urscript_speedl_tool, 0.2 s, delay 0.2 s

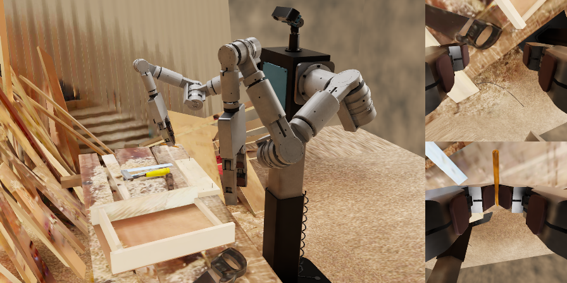R -218 828 2217, 31 95 -2, 12 -2 99, 16. L 78 642 1278, 7 100 5, 36 -7 93, 102. Camera 908, 0 34 94, 100 0 0

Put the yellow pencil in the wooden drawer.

speedl(in_tool([-0.005, 0.004, -0.053, 0.08, 0.25, 0.27]), a=5) # right
rq_move(215) # right
speedl(in_tool([0.000, 0.000, 0.000, 0.00, 0.00, 0.00]), a=5) # left
rq_move(0) # left
